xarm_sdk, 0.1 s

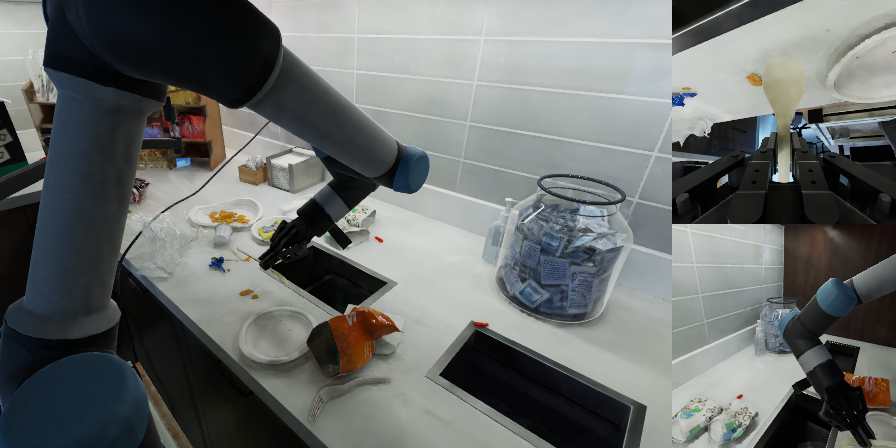R 368 221 101, -77 29 -57, -35 -94 1, 11. Camera 18 -344 527, 61 64 -47, 72 -69 0
arm.set_servo_cartesian([368.2, 221.0, 101.4, 179.3, 54.9, -21.2])
arm.set_gripper_position(113)

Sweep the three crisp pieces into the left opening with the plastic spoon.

arm.set_servo_cartesian([306.2, 255.7, 102.1, 179.9, 52.5, -7.5])
arm.set_gripper_position(0)
